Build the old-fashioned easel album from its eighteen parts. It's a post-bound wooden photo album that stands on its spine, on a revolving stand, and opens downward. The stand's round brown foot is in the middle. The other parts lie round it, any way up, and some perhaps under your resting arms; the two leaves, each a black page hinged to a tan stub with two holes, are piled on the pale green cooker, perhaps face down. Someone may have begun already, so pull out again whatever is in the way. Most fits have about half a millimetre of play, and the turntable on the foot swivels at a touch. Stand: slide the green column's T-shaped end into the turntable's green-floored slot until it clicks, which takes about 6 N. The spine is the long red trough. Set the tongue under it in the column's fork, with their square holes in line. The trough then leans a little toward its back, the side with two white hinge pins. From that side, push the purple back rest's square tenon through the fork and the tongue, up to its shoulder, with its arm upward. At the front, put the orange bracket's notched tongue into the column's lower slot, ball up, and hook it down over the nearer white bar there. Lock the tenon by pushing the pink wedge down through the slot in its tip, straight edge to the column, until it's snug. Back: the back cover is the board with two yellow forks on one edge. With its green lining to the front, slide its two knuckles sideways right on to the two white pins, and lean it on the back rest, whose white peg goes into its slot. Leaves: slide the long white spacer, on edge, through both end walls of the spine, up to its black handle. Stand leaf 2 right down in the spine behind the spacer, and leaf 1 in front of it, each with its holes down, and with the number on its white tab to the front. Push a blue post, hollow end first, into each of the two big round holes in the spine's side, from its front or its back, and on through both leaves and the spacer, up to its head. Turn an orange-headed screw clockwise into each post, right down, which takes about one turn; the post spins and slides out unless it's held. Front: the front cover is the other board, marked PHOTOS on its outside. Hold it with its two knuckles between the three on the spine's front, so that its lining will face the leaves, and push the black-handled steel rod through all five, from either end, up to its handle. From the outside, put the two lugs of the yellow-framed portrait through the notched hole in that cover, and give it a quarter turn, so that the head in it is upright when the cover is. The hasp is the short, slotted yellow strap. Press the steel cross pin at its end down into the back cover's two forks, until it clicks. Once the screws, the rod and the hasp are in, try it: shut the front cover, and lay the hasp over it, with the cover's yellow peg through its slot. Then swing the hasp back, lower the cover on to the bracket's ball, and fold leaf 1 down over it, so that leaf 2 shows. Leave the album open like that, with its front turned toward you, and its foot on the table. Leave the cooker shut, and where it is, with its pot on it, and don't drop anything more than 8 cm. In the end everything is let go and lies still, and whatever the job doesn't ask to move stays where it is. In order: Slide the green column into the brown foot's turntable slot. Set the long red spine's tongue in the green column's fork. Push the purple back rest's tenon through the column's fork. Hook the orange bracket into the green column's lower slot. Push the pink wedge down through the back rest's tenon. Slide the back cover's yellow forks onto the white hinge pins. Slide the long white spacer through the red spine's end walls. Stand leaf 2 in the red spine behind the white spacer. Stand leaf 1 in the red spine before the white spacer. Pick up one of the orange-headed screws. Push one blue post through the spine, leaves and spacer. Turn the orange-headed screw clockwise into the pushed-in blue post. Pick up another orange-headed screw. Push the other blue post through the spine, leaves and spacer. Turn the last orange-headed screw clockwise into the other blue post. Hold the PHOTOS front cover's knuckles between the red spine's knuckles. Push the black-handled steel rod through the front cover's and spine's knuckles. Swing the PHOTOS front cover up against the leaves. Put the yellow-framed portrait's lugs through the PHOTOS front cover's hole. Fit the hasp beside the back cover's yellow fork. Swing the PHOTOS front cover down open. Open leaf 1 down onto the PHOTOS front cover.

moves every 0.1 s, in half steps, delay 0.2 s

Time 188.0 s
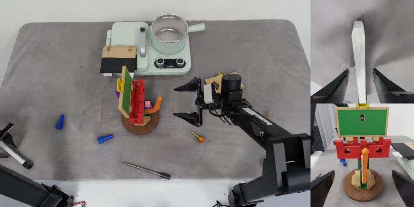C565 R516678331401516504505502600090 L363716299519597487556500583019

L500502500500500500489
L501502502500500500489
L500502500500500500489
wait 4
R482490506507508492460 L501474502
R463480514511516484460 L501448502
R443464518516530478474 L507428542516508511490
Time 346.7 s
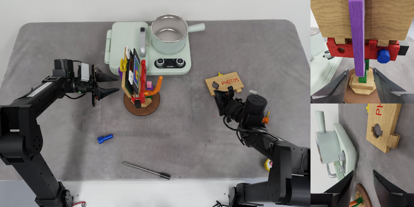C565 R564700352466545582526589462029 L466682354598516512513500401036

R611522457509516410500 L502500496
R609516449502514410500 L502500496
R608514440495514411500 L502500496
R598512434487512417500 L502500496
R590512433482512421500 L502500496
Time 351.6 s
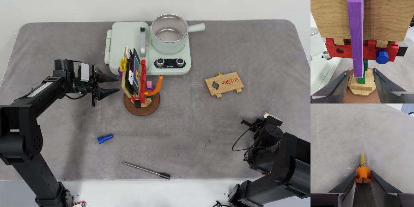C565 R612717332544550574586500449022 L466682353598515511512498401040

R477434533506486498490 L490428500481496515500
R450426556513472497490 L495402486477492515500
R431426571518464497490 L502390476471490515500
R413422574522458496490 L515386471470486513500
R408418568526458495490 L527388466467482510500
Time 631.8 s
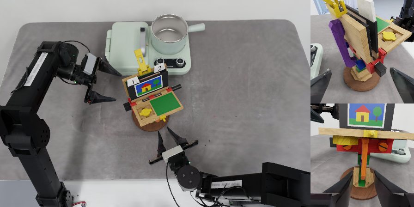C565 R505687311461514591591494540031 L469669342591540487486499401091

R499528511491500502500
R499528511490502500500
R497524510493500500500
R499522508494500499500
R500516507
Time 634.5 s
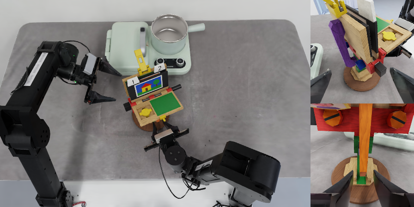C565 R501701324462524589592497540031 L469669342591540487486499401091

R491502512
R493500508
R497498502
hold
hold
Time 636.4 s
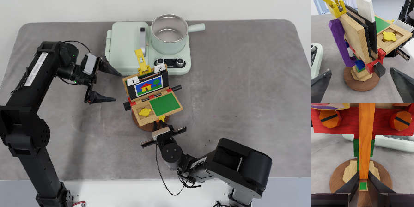C565 R499701326470522593595497531010 L469669342591540487486499401091

R486502498498540501491
R489502499498530501491
R494502499498516501491
R498502501498506501491
hold
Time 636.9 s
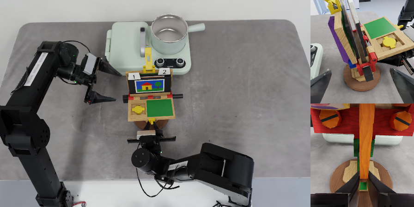C565 R495701326498522597600497503010 L469669342591540487486499401091

hold
hold
R500502500500500500521
R499502498500500500521
R500500500500500500515
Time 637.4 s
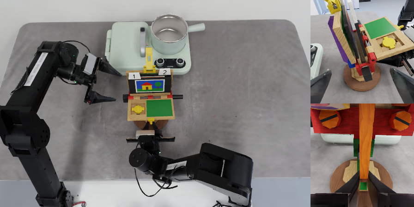C565 R495701326498523597600497503014 L469669342591540487486499401091

hold
hold
hold
R502492476500500500540 L502476499507500502460
R503484455500500500540 L505450496516500505460
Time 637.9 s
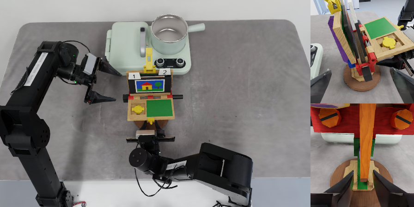C565 R495701326497523597600498503037 L469668342591540487486499401083

R504472434502502499540 L510412487524496512472
R508468425502504499528 L513394477526494518491
R513434435503498500515 L518388468522482529500
R519402445506492501505 L520392460515468536500
R525400448507490502500 L520418470502448536500
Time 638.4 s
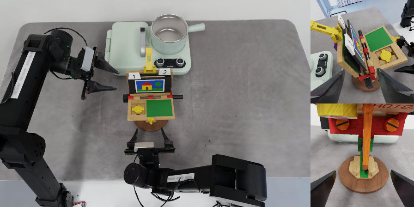C565 R494693312494523597600498506090 L472649338585552498489516402048

R532418443507486500500 L515444483490432533500
R535442448509486498500 L512476503481422525500
R535452453509486498500 L508490514479418516500
R529466465506490498500 L509498521482416506500
R525472476504494499500 L511502524484414502500
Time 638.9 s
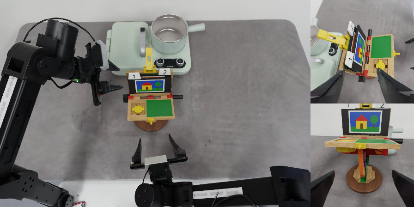C565 R500674299481518597598502519090 L477636332562573529531512406048

R516486488 L514504527489414499500
R508492497 L514506527491414495500
R504496499 L518506527495412491500
R504496499 L518506524500412490500
R504496499 L517506519504418489500
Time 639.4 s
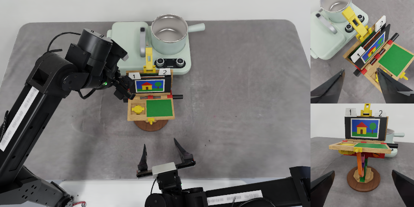C565 R502671296478517596598501522090 L481640336532580551581504442048

R503494500 L515506513507424490500
R503494500 L512500509508434491500
R503494500 L508498504508442494500
R503494500 L500494503506458498500
R503494500 L496494501504472499500
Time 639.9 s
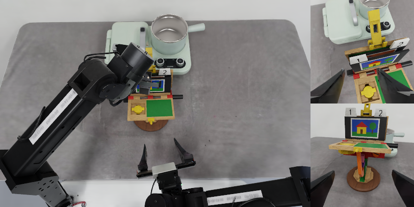C565 R502671296478517596598501522090 L485642337505578562600500492048

R503494500 L494492502504484499500
R503496500 L497494502506492501500
R503496500 L499494506506496501500
L500494507506496501500
L500494507504498499500
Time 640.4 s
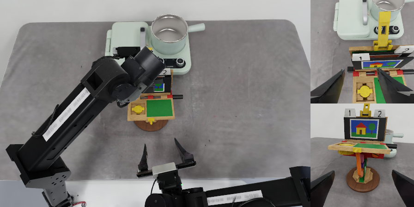C565 R503671296479516596598501521090 L485642336498578562600500504048

L500494507
L500494507
L500494507
L500494507
L500494507504498499500
L500494507506498498500
L500494507
L500492507
L500494507
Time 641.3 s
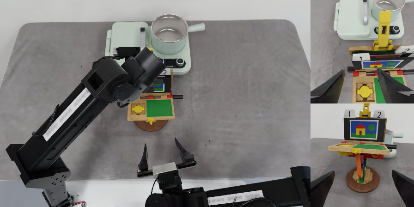C565 R503671296479516596598501521090 L485642337498578563600500504048

L499494506
L501508517
L499520528
L500514526
L504510522
L505512519
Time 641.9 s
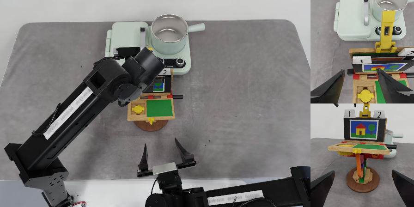C565 R503671296479516596598501521090 L484646340496578563600501505048

L503514520
L502510519
L504504515
L503504513
L503506513
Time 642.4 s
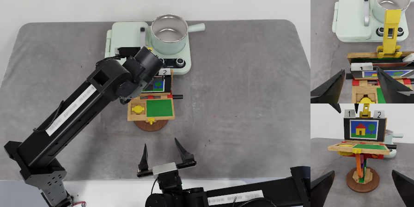C565 R503671296479516596598501521090 L484650343497578563600500505048

L502506516
L502506516
L503502510
L505498506
L504494505
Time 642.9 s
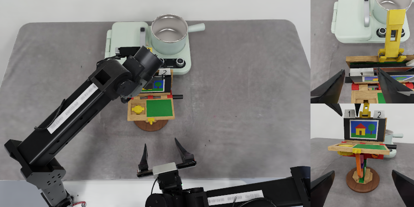C565 R503671296479516596598501521090 L484652345497578563600500505048

L504496505
L504494505
L504494505
L504496505
L504496505
L504494505
L504496505
L504496505
L504496505
L504496505
L505492506504502499500
L506490508506502498500
L506490508
L503492508
L502494506
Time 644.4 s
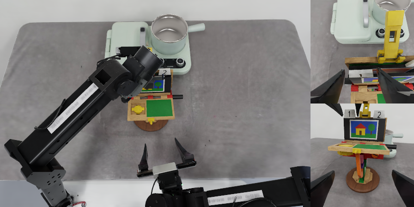C565 R503671296479516596598501521090 L484651345498577564600500504048

L501494504
L501496504
L504496505
L502496506
L502494506
L504494505
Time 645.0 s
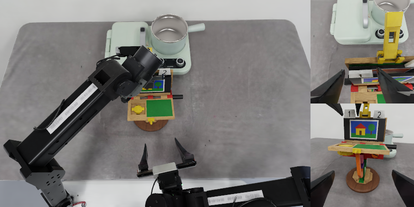C565 R503671296479516596598501521090 L484651345498577564600500504048

L504496505
L502496506
L502496506
L504496505
L502496506503500500460
L502496506503500500460
L501496504503500500464
L502496503502500499464
L501496504502500499464
L501496504
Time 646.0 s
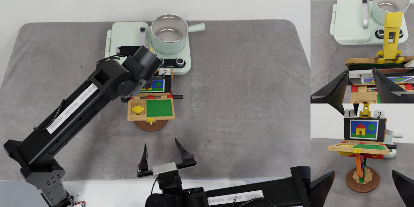C565 R503671296479516596598501521090 L484651345498577564600500503036

L502496503
L502496503
L502496503
L502496503
L502496503
L502496503
L502496503
L502496503
L502496503
L502496503
L502496503
L502496503
L503494488507500500507
L504492469513500500500
L504496456514500499500
L503502452514500499500
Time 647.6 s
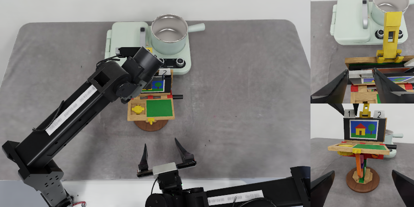C565 R503671296479516596598501521090 L485651343498574567600500503037

L505510454514500499500
L505516454513498500500
L504522456512498499500
L504530456512500499500
L504534459512500499500
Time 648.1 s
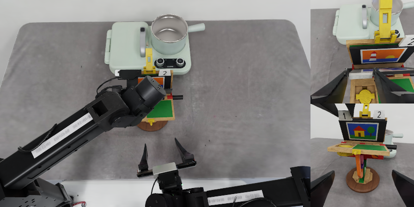C565 R503671296479516596598501521090 L485652331498565576600500503037

L504536466512500499500
L504524479509498498500
L505522486508498497500
L503522488508498497500
L503522488506500498500
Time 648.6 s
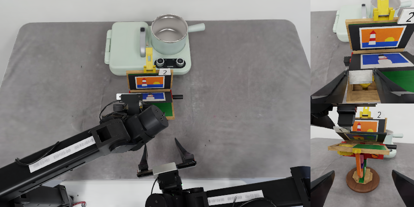C565 R503671296479516596598501521090 L485659324498559581600501503036

L503518490506500498500
L504512495
L503510498
L502512496503498498500
L504514495506498498500
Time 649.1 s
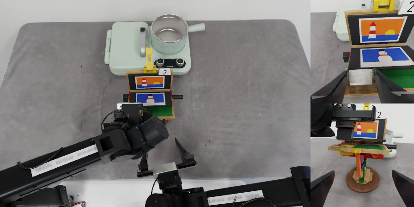C565 R503671296479516596598501521090 L485662322498556583600501502036

L504516495506500498500
L503510498
hold
hold
hold
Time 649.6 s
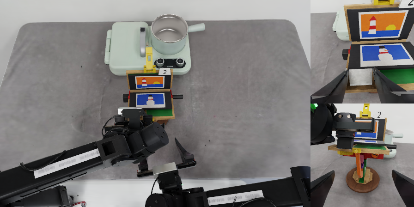C565 R503671296479516596598501521090 L485665321498554584600500503036

hold
hold
hold
L501498502502500499519
L502496503502502499519
L500496503501500502511
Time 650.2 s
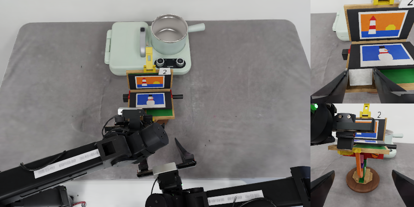C565 R503671296479516596598501521090 L486665321498553585600499502044

L496498501
L493498500
L493496500
L493496500
L493496500
L493496500
L493496500
L494496502
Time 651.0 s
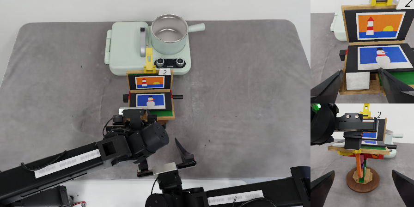C565 R503671296479516596598501521090 L486665321499553585600499502055

L496496501
L497498502
hold
R510506520493494498500
R522510539485490497500
R532512551479478499500
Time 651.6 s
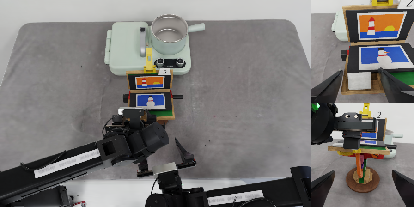C565 R504671297478517596598501522090 L486665321498553585600500502055

R541518554476468498500
R543512540486460501500
R541504524494454502500
R532496506505452504500
R527488492512454503500
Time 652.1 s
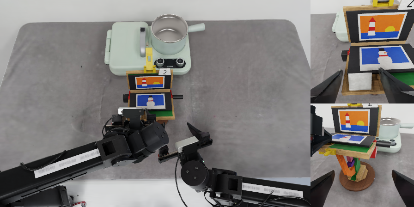C565 R517674308459530586591508541090 L486665321498553585600500502055

R517488482518460501500 L500484480
R511488479521466501500 L501470462
R505490481520474500500 L507458437506502495500
R502490483517480499500 L511454423511502491500
R497492487510488500500 L529478432525506483500
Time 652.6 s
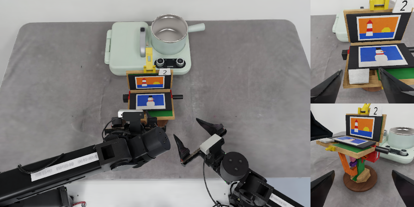C565 R524671306438518576578504563090 L487660315500551586600499501055

R497494492504492499500 L541504448539510475500
R496496495 L539526475535512483500
R496496495 L532528498530512492500
R496494498 L518534517522510503500
R496492498 L513540523517508509500
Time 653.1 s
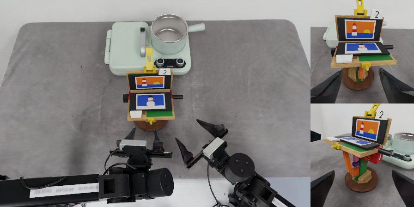C565 R524671305434516574575501567090 L494663305513528595599490490055

R496492498 L503540523516506511500
R498492497 L498542517515504509500
R498490497 L495536509512502506500
R498492497 L491532505510502503500
R496492498 L490524500507502500500
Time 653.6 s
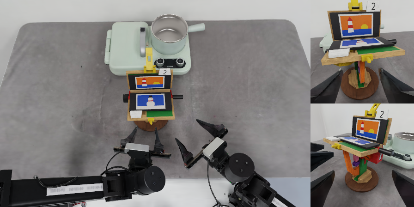C565 R524671305434516574575501567090 L493672308514518597599499486055

R496492498 L490518497
R496492498 L496510498
R498492497 L500506497
R498490497 L503504498
R498492497 L500504497
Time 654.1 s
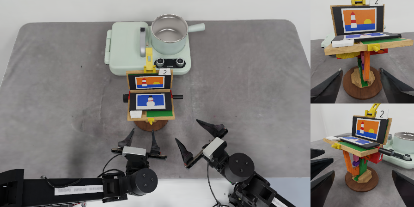C565 R524671305434516574575501567090 L491676308514515598599499486055

R496492498 L500504497
R496492498 L500504497
R496492498 L503504498
R498492497 L503504498
R498490497 L503504498
R498492497 L503502498
R496492498 L503502498
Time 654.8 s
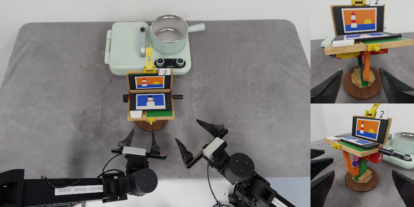C565 R524671305434516574575501567090 L491676308514515598599499486055

R496492498
R496492498
R498492497
R498490497
R498492497
R496492498
R496492498
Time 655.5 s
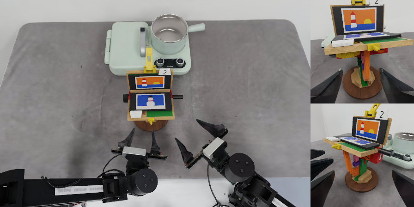C565 R524671305434516574575501567090 L491676308514515598599499486055

R496492498
R498490497
R498490497
R498492497
R496492498
R496492498
R496492498
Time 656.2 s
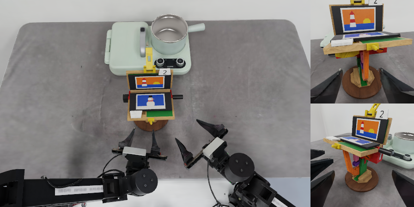C565 R524672305434516573575501567090 L492676308515515598599499485055

done
